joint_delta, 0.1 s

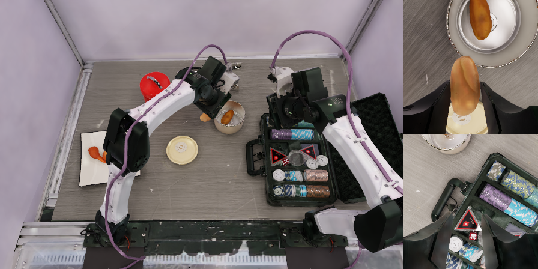R joints 18 72 71 -48 -7 -8, 298 -193 216, 58 32 -75, 48 -88 0, 35. L joints -38 123 110 -49 0 8, 397 4 112, 37 -29 -88, -70 -71 -6, 35. Camera -178 8 943, 50 3 -86, 0 -100 -3

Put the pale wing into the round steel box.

R500500500500500500501 L477561623477492432465
